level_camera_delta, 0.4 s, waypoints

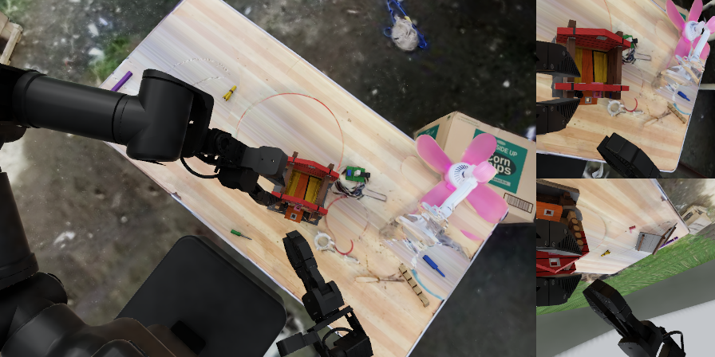R 53 751 -6, -41 27 87, 20 -90 38, 26. L 16 733 104, 48 86 -16, -31 -1 -95, 29. Camera 985, 0 98 18, 100 0 0

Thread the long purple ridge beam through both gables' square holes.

R449523465543469507499 L380531585499472504497
